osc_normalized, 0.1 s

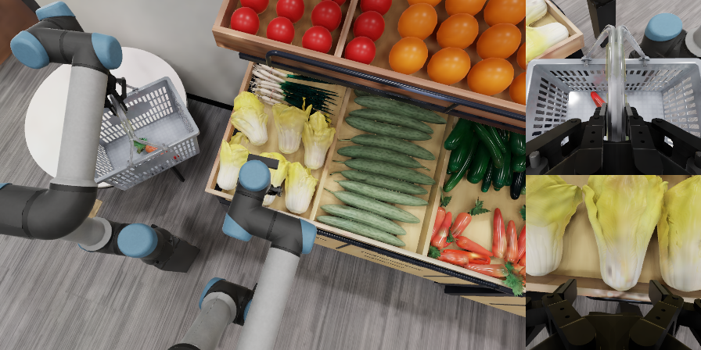R 340 -55 362, 16 4 -99, 27 -96 0, 81. L 323 440 502, -26 -42 -87, -85 52 1, 18. Camera 94 -199 1331, 29 16 -94, 48 -88 0

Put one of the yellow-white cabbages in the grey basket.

[0.000, -0.007, -0.011, 0.008, 0.002, -0.003, -0.91, 0.000, 0.000, 0.000, 0.000, 0.000, 0.000, 0.99]
